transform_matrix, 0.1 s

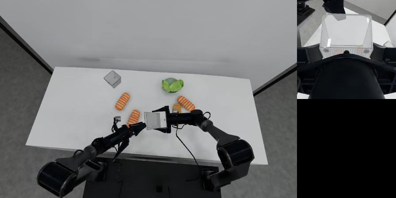R 271 12 240, -2 92 -38, 93 16 34, 86. L 228 81 286, 54 -83 -10, 28 29 -91, 45. Camera 51 44 1047, 39 2 -92, 7 -100 1
right matrix: -0.372 0.928 -0.019 0.271 0.346 0.158 0.925 0.012 0.861 0.337 -0.380 0.240; gripper: 0.086
left matrix: -0.792 0.280 0.543 0.228 -0.469 0.292 -0.834 0.081 -0.392 -0.914 -0.100 0.286; gripper: 0.045

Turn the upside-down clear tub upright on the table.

right gripper: 0.075
left matrix: -0.808 0.278 0.519 0.239 -0.456 0.262 -0.850 0.069 -0.373 -0.924 -0.085 0.285
